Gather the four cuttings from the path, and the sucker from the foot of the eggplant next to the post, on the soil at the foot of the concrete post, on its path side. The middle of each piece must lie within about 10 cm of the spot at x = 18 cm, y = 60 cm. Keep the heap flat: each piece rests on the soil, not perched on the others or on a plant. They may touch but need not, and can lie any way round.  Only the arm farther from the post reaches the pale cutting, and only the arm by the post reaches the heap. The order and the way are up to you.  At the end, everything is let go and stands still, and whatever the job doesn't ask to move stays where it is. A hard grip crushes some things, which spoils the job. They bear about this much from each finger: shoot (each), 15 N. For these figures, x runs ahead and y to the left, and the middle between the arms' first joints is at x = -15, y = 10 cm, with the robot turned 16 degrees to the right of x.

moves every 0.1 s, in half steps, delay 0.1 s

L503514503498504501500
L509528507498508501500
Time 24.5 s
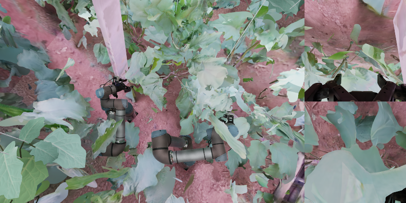C568 R652837338533586538423501564088 L453837433569547555435507576088

L522568512493516504500
L532602519488524507500
L545640525483532510500
L553666527480536511500
L558684531472532511500
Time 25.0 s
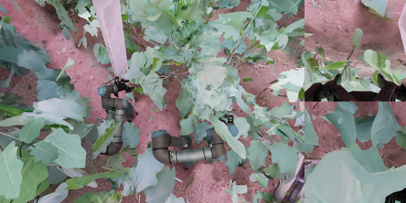C568 R652837338533586538423501564088 L456848435573551546442509581088

L561694535466526511500
L565696543454510510500
L567696550443496511500
L573692559431474510500
L576688569422456512500
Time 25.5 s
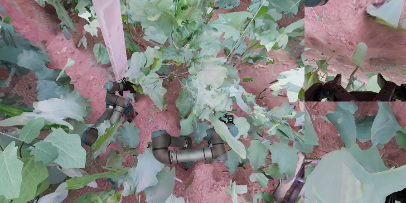C568 R652837338533586538423501564088 L466876441574562527450523583088

L583678577416434512500
L590670581411416513500
L595658584414398512500
L599646583419384509500
L608632584429372503500
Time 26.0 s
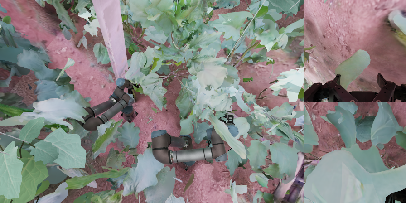C568 R652837338533586538423501564088 L480905454560578520422550538088

L616620584437362497500
L629606583447354488500
L643594583455346481500
L661580580467338470500
L676570576477330463500
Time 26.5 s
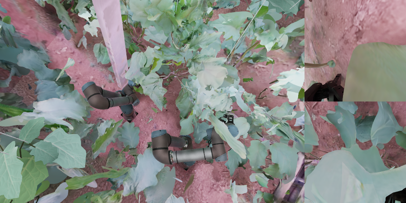C568 R652837338533586538423501564088 L493918465546584529418553479088

L688562564487334455500
L695558554497338449500
L689550544505358452500
L684544534510380455500
L668534530510410463500
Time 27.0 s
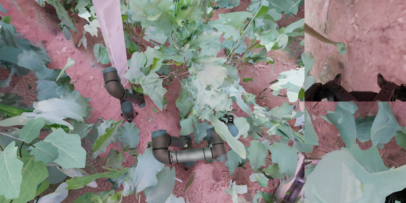C568 R652837338533586538423501564088 L512926473531582549455558432088

L651524525510438472500
L623514521507466483500
L600508521505482491500
L574504516501492496500
L555502513
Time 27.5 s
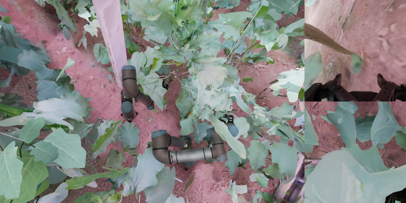C568 R652837338533586538423501564088 L533929477524576561487565425088

L535502510
L521502508
L511502505
L505502504
hold
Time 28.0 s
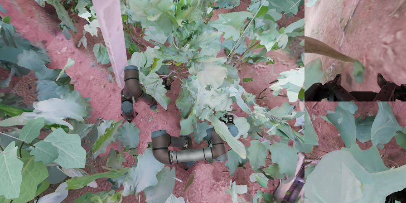C568 R652837338533586538423501564088 L539929479524575561488565425088

hold
hold
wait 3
L502500501500500500464
L504500501500500500464
L506502502502500501464
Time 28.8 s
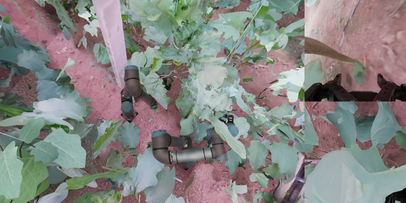C568 R652837338533586538423501564088 L539930479524576561488565425088

L506502502
L506504502502500501475
L506502502501500498490
L506502500
L506502500
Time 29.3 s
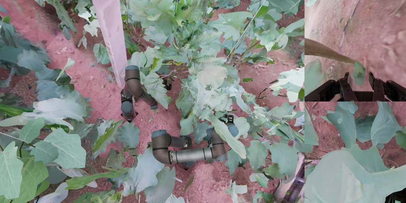C568 R652837338533586538423501564088 L540930479523575562488565425052

L508504502
L508504502
L508504502
L506502502
L503502503
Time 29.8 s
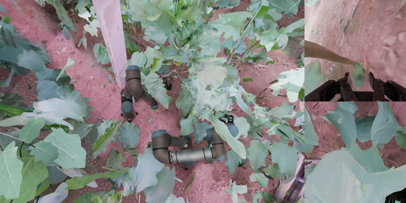C568 R652837338533586538423501564088 L541931480524575561488565425052

L503504503
L503504505
L503506505
L503506505
L503506505
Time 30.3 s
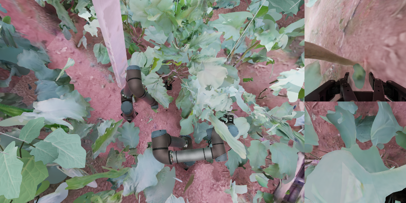C568 R652837338533586538423501564088 L541931480524575561488565425052

L503506505
L503506505
L503506505
L501506504
L501506504
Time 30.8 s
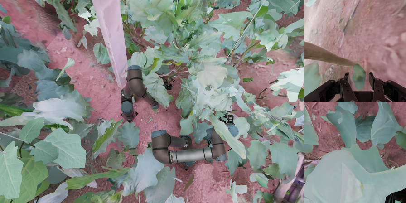C568 R652837338533586538423501564088 L542932481524575561488565425052

L501506504
L503506505
L503506505
L503506505
L503506505
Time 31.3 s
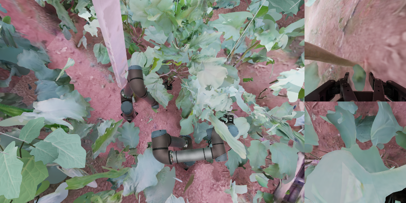C568 R652837338533586538423501564088 L542933482524575561488565425052

L503506505
L503506505
L501506504
L500506506
L500506506
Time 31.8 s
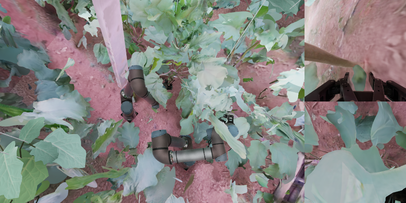C568 R652837338533586538423501564088 L542934482524575561488565425052

L502506507
L503506505
L503506505
L501504502
hold
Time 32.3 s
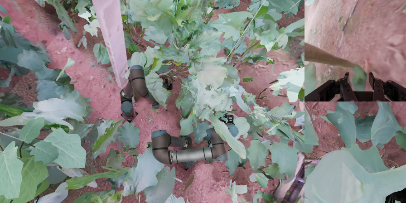C568 R652837338533586538423501564088 L542935483524575561488565425052

hold
hold
hold
L500500500502500501486
L500500500502500501486
L500500500502500501486
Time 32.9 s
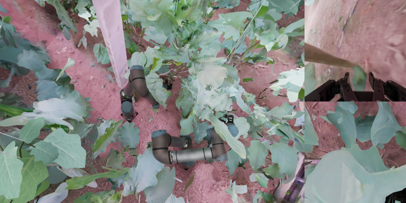C568 R652837338533586538423501564088 L542935483524575562488565425052

hold
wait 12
L498500501
L496500501
L495500503
L493500502
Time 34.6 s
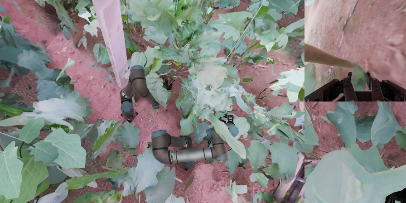C568 R652837338533586538423501564088 L542935483524575562488566426038

L491500504
L491500504
L488500505
L488500505
L488500505
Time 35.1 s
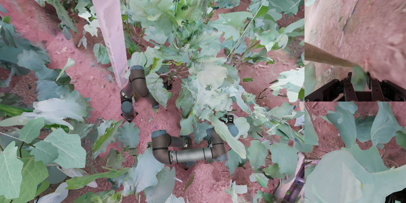C568 R652837338533586538423501564088 L542936483525575562488566426038

L491500504
L493500504
L493500504
L495500505
L495500505
L495498505
L495498505
L493498504
L491498504
L489498503
L491498502
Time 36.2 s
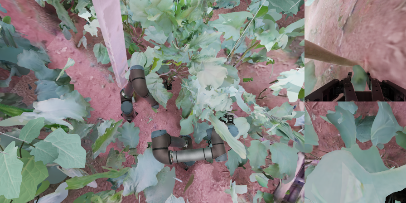C568 R652837338533586538423501564088 L541936483524575562488566425039

L491498502
L494498500
L492498498
L494498498
L496498499
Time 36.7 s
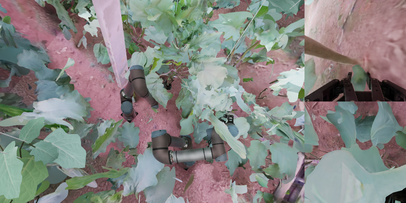C568 R652837338533586538423501564088 L540936484524575562488566426038

hold
hold
hold
L492496498
L485494494
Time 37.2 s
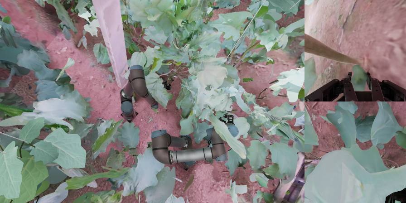C568 R652837338533586538423501564088 L539936484524575562488566426038

L464488486
L448484479
L428478474
L415476468
L409468475502508509500
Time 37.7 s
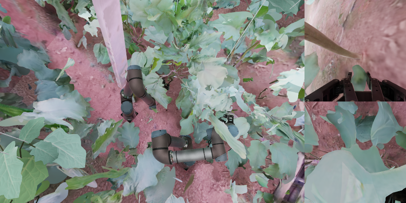C568 R652837338533586538423501564088 L534934481524575562488566426038

L409464483505516518500
L415462501510536540500
L419462515515554560500
L414470520513572582500
L405478520508588598500
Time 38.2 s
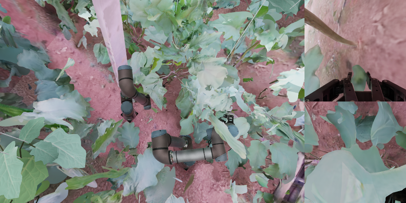C568 R652837338533586538423501564088 L521928480522576562470565431038

L391484511500598606500
L381488502491606609500
L372492492482610611500
L363494485478612610500
L357496477471614606500
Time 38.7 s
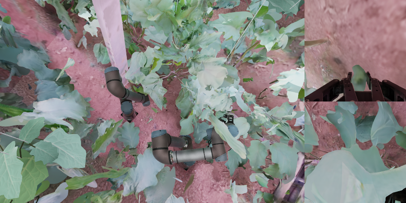C568 R652837338533586538423501564088 L502926481505585553409526467038

L354496472467616605500
L350494465460618601500
L347492462454620597500
L344490457448620591500
L342488454443620588500
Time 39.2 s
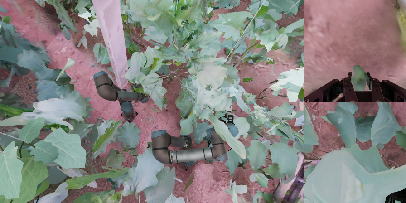C568 R652837338533586538423501564088 L482926476487591540405477521038

L338488449437620584500
L337488445432620581500
L332490439425618577500
L329494434420618573500
L330500432415612568500
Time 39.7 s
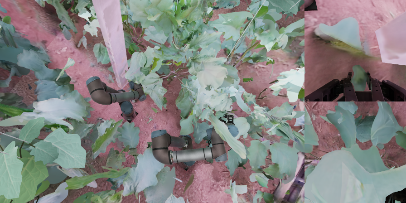C568 R652837338533586538423501564088 L457924468466591524454461580038

L333506429414606563500
L355520437424588552500
L378528446434572542500
L417534463453548528500
L447538475470530519500
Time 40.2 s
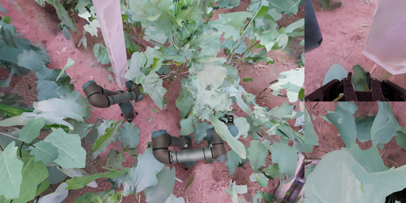C568 R652837338533586538423501564088 L435926459448584511509493599038

L469532485483516510500
L483526493490508506500
L491518495495504503500
L494510498
L496506499
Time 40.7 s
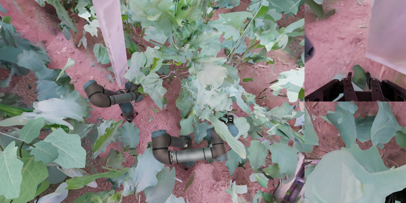C568 R652837338533586538423501564088 L430930457444582508519504598038

hold
hold
hold
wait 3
L502500501500500500514
L502500501500500500514
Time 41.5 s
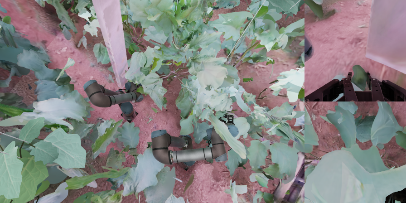C568 R652837338533586538423501564088 L429931457443582508520505598038

L502500501500500500514
L502500501500500500514
L502500501500500500505
hold
hold
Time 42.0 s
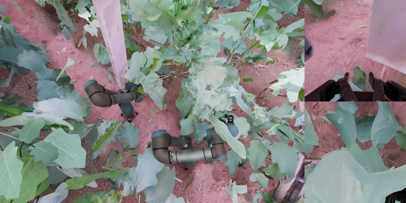C568 R652837338533586538423501564088 L429931457443582507520505598052

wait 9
L504492499
L509486498
L522470496
L533454494501498498500
L555454480502486494510
L572456466503476490510
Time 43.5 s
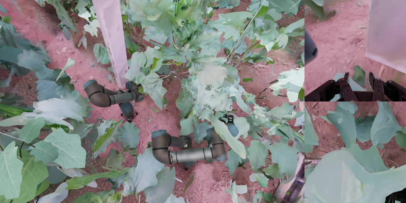C568 R652837338533586538423501564088 L432927456443582507519505598052

L598476438506450485510
L620496413508428479510
L637512388510404480500
L646520370509388484500
L650520355505382491500
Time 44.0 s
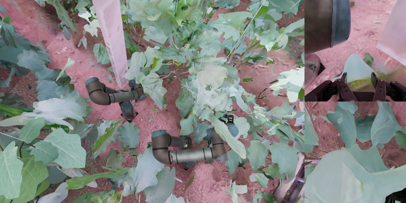C568 R652837338533586538423501564088 L447925446450587495491501600062

L651518344501380498500
L648516338493390504500
L647512335487400509500
L645512335482418512500
L645510335480432513500
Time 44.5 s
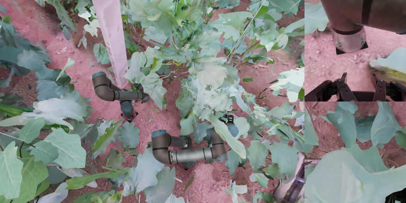C568 R652837338533586538423501564088 L472928421464587465433502574062

L641510334479452515500
L638510331479470515500
L618508327486498513500
L598508324493520511500
L558508335502544507500
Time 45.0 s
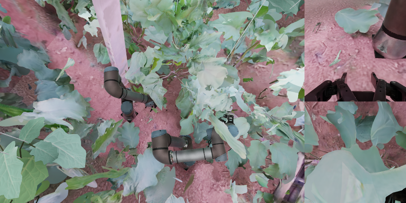C568 R652837338533586538423501564088 L491930398466581452421503561062

L525510349510560501500
L498512385513560499500
L485514419516556496500
L485512450511540497500
L489508472509526498500
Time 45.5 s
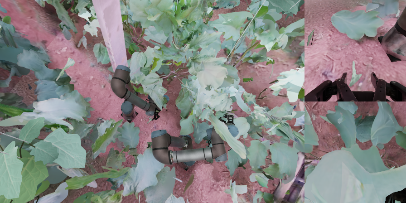C568 R652837338533586538423501564088 L495931378454582466440499580062

L494504486504514499500
L495502495502508499500
hold
hold
hold
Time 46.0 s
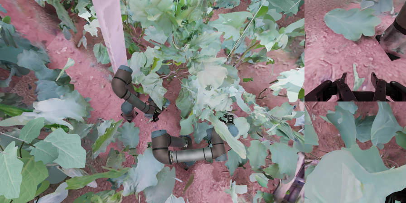C568 R652837338533586538423501564088 L494932375452583472447498585062

hold
hold
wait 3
L500502500499498502482
L498502499499498504482
L497504497499498504482
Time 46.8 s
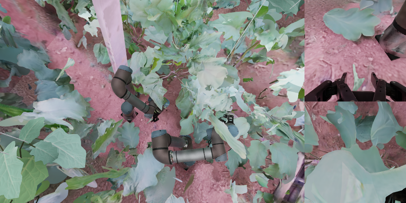C568 R652837338533586538423501564088 L494932375452583472447498585062

L495504496
L495504496499500504492
L495504496499500504500
L495504496
L495504496498500506500
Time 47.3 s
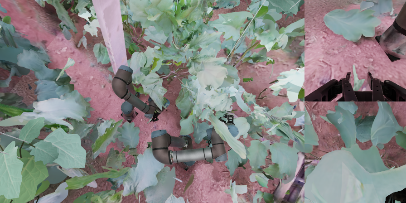C568 R652837338533586538423501564088 L493933375451582472447497585044

L493504496
L493504496
L495504496498498506500
L495504496
L492504498
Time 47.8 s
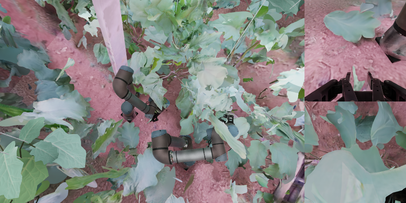C568 R652837338533586538423501564088 L492933375449581471447497584044

L494504498499498504500
L494504498
L493504496498500506500
L493506496
L493506496
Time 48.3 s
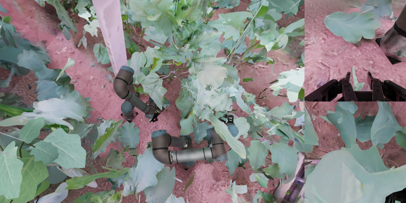C568 R652837338533586538423501564088 L491934374447579470446496584044

L493504496498500506500
L495504496
L495504496
L495504496499500504500
L495504496499498504500
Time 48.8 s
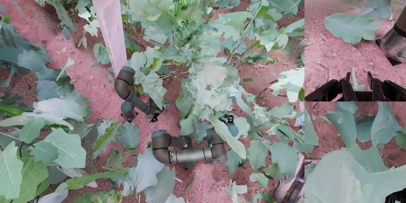C568 R652837338533586538423501564088 L490934374445578469446495584044

L494504498498498506500
L492504498
L492504498
L493504496498500506500
L493504496
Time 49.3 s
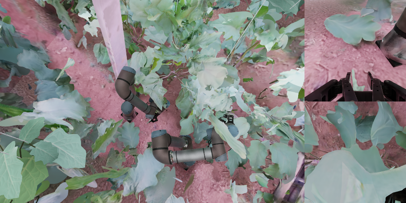C568 R652837338533586538423501564088 L489935373444576468446495584044

L495506496
L498508499
L498508499
L500508500
L500508500
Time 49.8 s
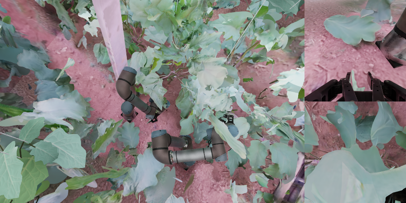C568 R652837338533586538423501564088 L488936373442575468446494584044

L500508500
L500510500
L501508498
L501508498
L501508498
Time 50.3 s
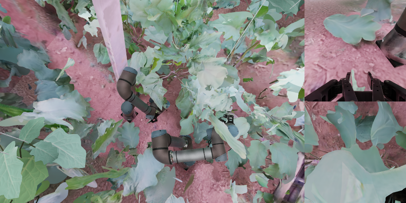C568 R652837338533586538423501564088 L488937373442575468446494584044

L500508500
L500508500
L500508500
L500510500
L500508500
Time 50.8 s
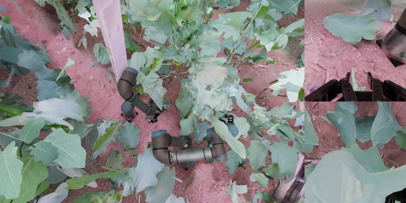C568 R652837338533586538423501564088 L488938373442575468446494584044

L500508500
L500506500
L500506500
L500506500
L500506500
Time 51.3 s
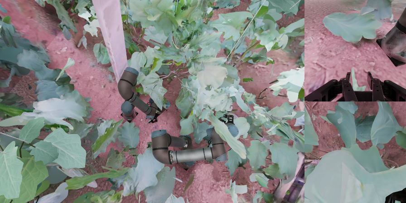C568 R652837338533586538423501564088 L488939373442575468446494584044

L501506498
L501506498
L501506498
L500506500
L500506500
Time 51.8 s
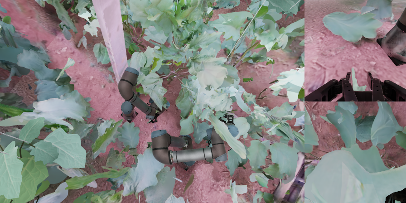C568 R652837338533586538423501564088 L488939373442575468446494584044

L500504500
L500504500
L500504500
L501506498
L501506498
L501506498
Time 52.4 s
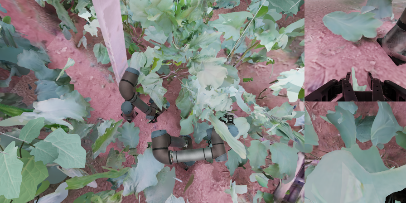C568 R652837338533586538423501564088 L488940373442575468446494584044

L500504500
L500500500
hold
L500498500
L500496500
L500494500
L500494500
L502494501
L502496499
